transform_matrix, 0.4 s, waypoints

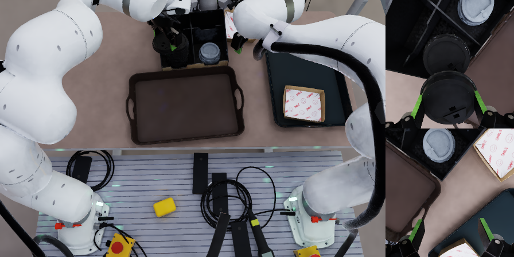R 493 -175 168, 0 0 -100, 71 -70 0, 87. L 514 100 160, -1 0 -100, -72 -70 1, 75. Camera -174 29 1066, 37 -1 -93, -2 -100 1
right matrix: 0.704 0.710 0.003 0.493 0.710 -0.704 0.001 -0.175 0.003 0.002 -1.000 0.168; gripper: 0.087
left matrix: 0.698 -0.716 -0.009 0.514 -0.716 -0.698 0.000 0.100 -0.007 0.007 -1.000 0.160; gripper: 0.075

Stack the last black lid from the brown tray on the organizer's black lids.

right matrix: 0.710 0.704 0.006 0.493 0.704 -0.710 -0.003 -0.175 0.002 0.006 -1.000 0.168; gripper: 0.088
left matrix: 0.698 -0.716 -0.007 0.523 -0.716 -0.698 0.004 0.093 -0.007 0.002 -1.000 0.158; gripper: 0.066
